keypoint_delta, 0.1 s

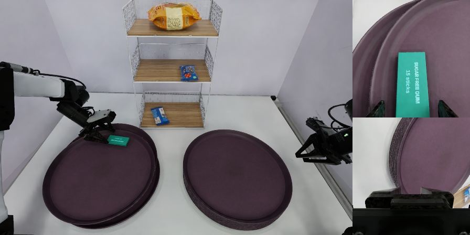R 388 440 325, -48 85 20, -86 -50 8, 33. L -254 513 472, 69 71 -11, -17 2 -99, 58. Camera 589, 1 66 75, 100 -1 0

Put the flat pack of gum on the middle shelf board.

R500500500504503499496498500 L500520502499499502497502490
